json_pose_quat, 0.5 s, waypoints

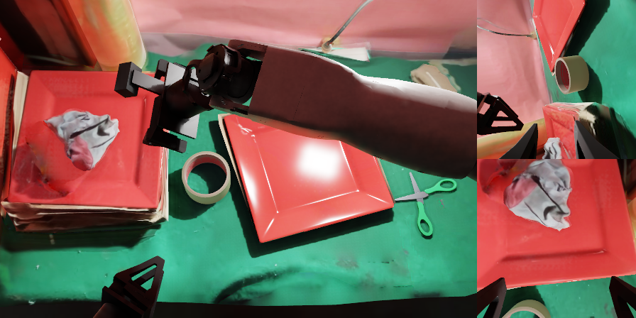R 525 178 166, 10 61 -79, 99 -14 2, 89. L 280 171 140, 77 -50 -40, -32 24 -92, 31. Camera 166 49 946, 34 -1 -94, -3 -100 0
{"right": {"position": [0.525, 0.178, 0.166], "rotation": [0.206, -0.711, -0.624, -0.251], "gripper": 0.089}, "left": {"position": [0.280, 0.171, 0.140], "rotation": [0.270, -0.391, 0.739, -0.478], "gripper": 0.031}}

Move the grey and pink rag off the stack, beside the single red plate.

{"right": {"position": [0.530, 0.242, 0.158], "rotation": [0.216, -0.675, -0.670, -0.221]}, "left": {"position": [0.284, 0.172, 0.142], "rotation": [0.269, -0.384, 0.742, -0.478]}}
